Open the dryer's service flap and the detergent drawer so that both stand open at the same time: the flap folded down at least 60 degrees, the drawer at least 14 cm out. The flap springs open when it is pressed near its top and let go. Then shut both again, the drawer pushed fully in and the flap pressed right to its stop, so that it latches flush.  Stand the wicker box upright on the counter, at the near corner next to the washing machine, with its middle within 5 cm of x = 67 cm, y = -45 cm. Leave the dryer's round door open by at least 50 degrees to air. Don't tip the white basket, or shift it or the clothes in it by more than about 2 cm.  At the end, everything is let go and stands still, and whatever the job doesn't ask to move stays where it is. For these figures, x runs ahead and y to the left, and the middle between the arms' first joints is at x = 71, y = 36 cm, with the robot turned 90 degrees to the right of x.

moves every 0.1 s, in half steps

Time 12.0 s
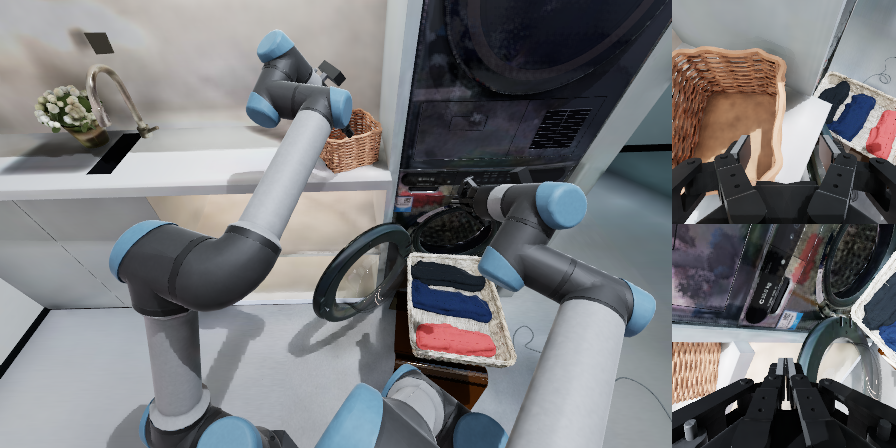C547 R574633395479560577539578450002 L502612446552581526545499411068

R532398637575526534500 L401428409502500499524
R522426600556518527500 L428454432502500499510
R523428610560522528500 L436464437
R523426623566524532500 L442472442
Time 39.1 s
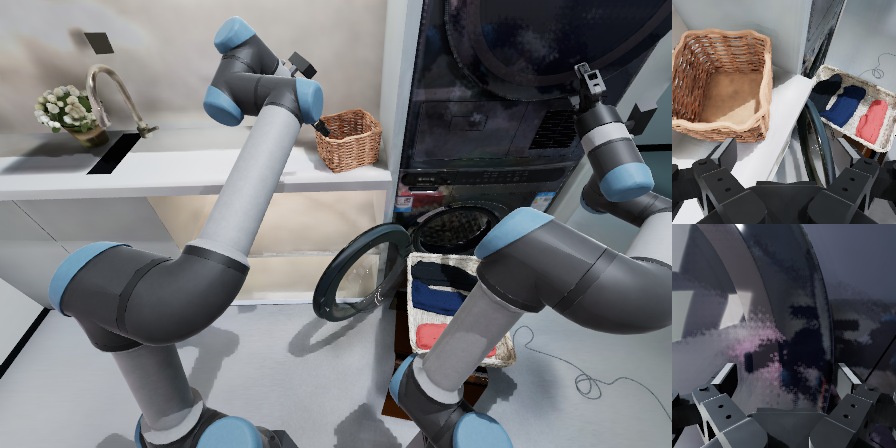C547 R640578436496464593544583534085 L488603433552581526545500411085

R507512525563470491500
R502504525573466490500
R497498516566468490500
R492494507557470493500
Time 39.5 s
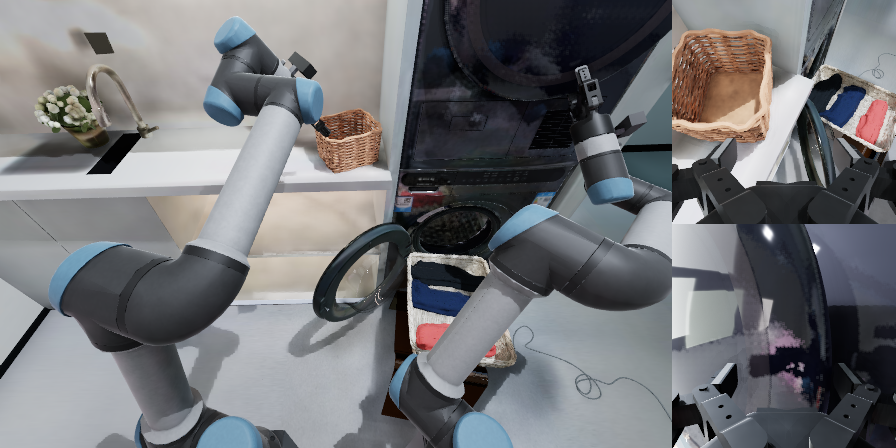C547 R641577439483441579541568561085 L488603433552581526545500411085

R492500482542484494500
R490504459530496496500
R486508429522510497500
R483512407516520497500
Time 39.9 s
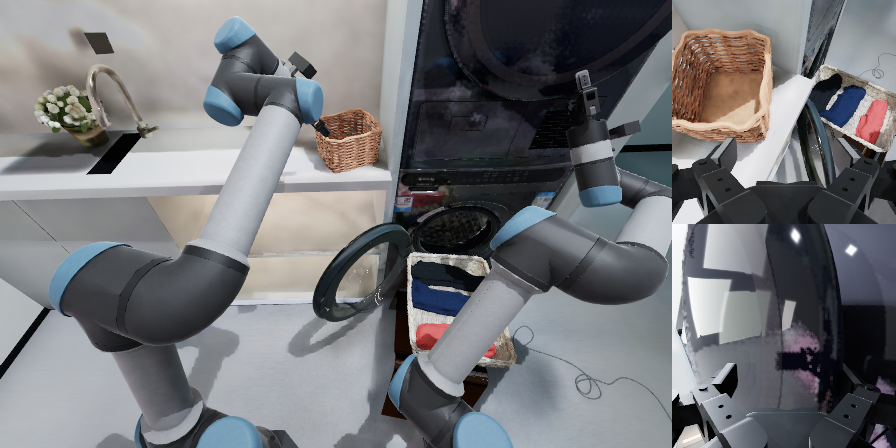C547 R639576435479430568540557572085 L488603433552581526545500411085

R471510379514532497500
R462510359513538495500
R446510343513546495500
R432510333513550495500
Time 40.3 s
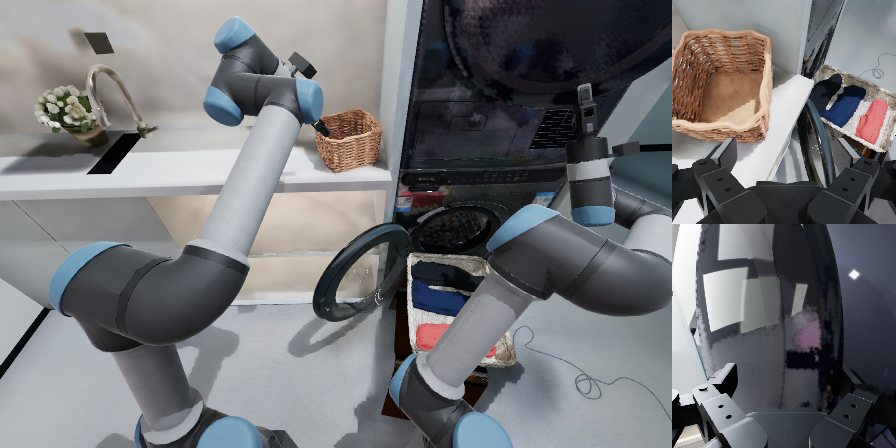C547 R634577420487426566551552568085 L488603433552581526545500411085

R416510328513554494500
R402510326511558494500
R388510333511558494500
R380510340508560493500
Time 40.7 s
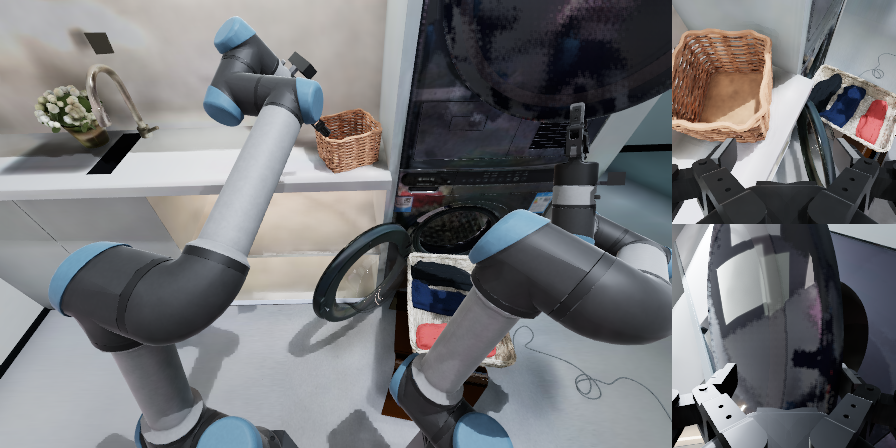C547 R623577400501423564567548557085 L488603433552581526545500411085

R372508356505558496500
R368508368503558497500
R372508385502554499500
R377508400500550500500
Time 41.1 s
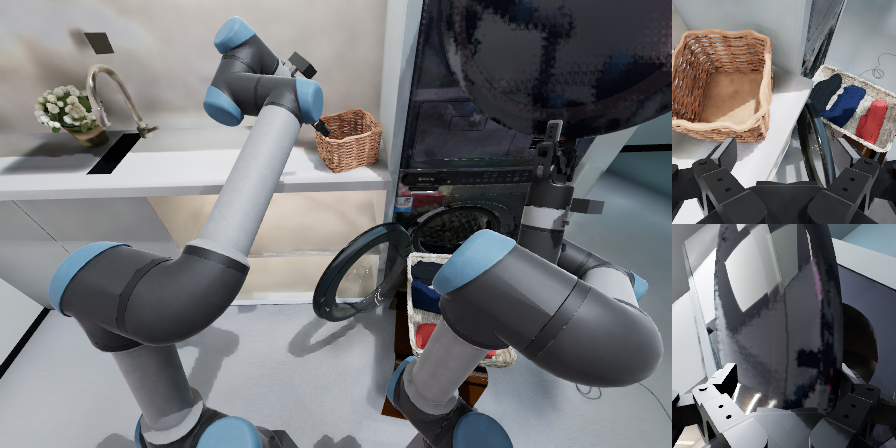C547 R607577384514421560579545541085 L488603433552581526545500411085

R392508419498542501500
R406508435498536501500
R440528449498526501500
R469546458498516501500
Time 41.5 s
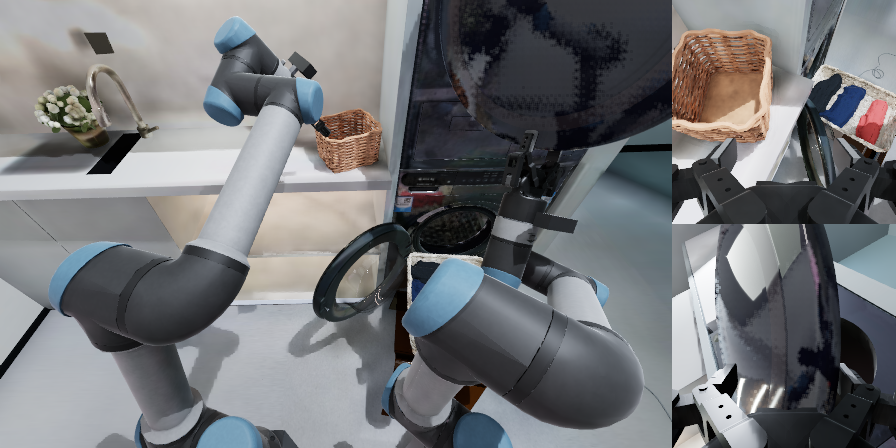C547 R596578375523421557585545528085 L488603433552581526545500411085

R491578455496512506500
R501602447493510511500
R499616437491510516500
R495624430488512521500
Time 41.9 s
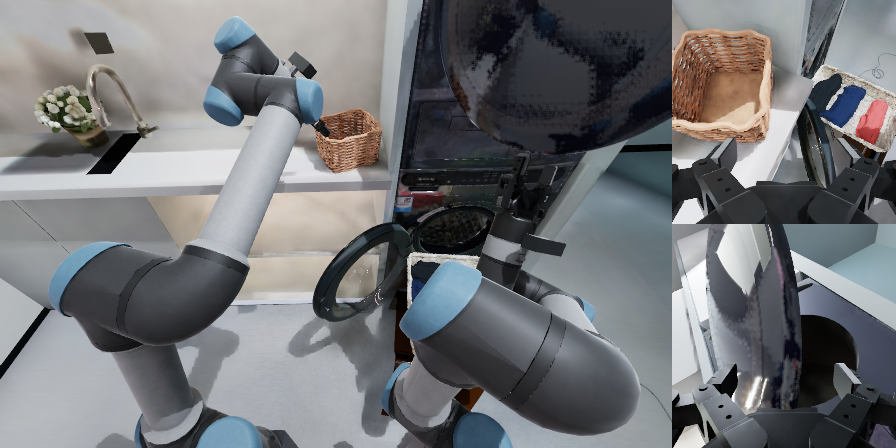C547 R595589369529424558584549523085 L488603433552581526545500411085

R493596443491510516500
R495566460491508511500
R498538475496504508500
R499520485
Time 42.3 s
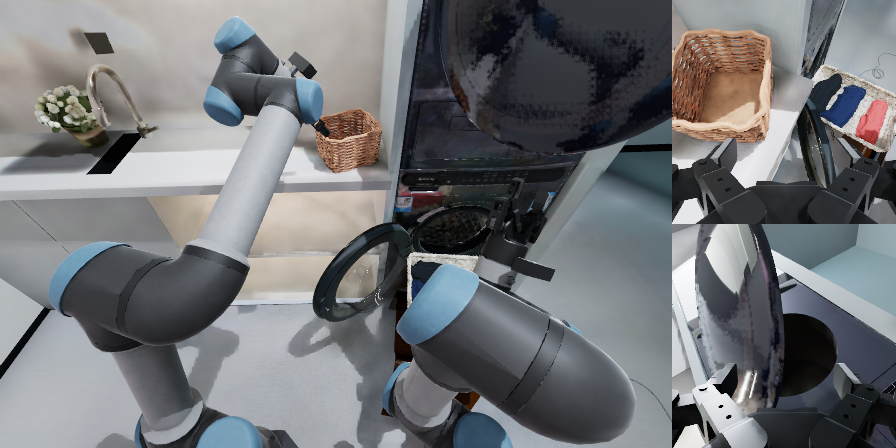C547 R594598364535427559582554518085 L488603433552581526545500411085

R502512493
R501508496
R501506497
hold
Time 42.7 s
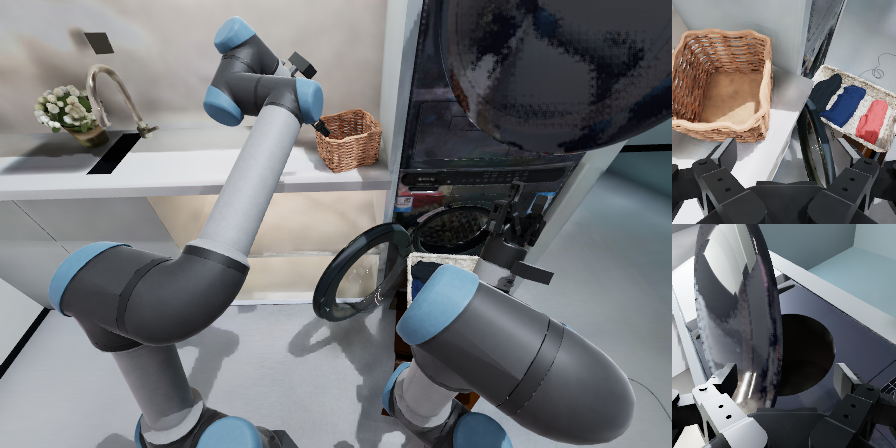C547 R594599363535427559582555518085 L488603433552581526545500411085

hold
hold
hold
hold
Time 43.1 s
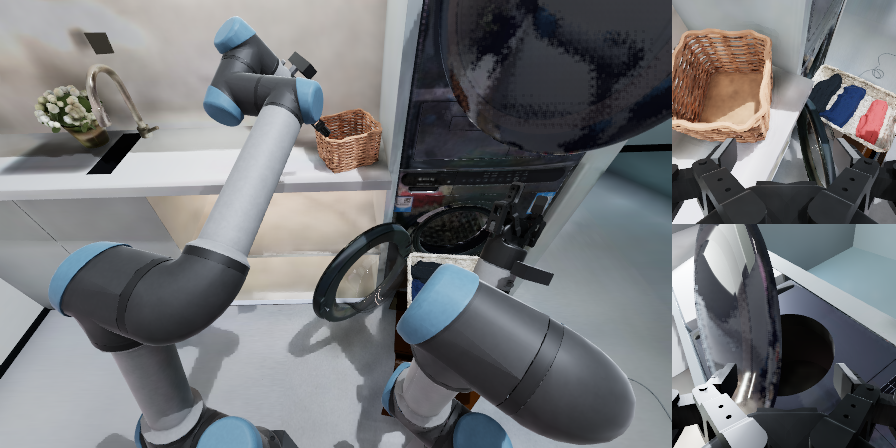C547 R594599363536428559582555518085 L488603433552581526545500411085

hold
hold
hold
hold
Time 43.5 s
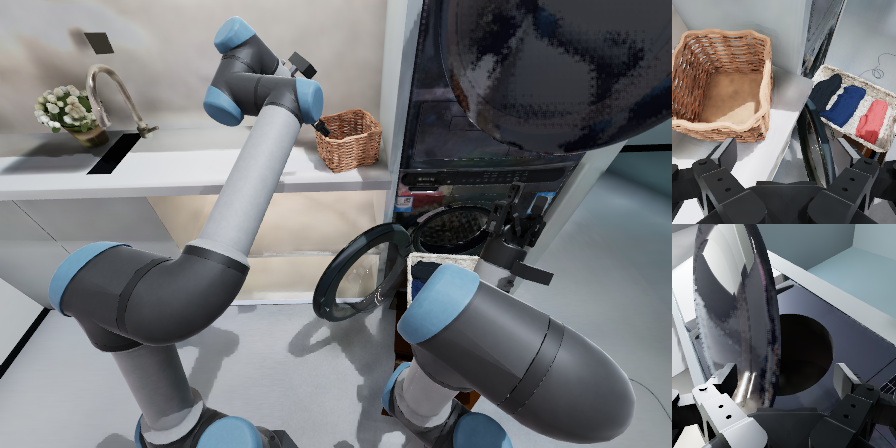C547 R594599363536428559582555518085 L488603433552581526545500411085

hold
hold
hold
hold
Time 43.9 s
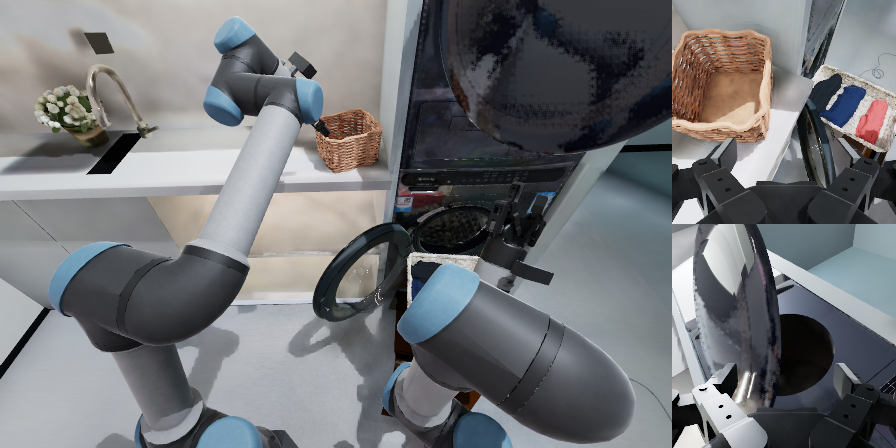C547 R594599363536428559582555518085 L488603433552581526545500411085

done
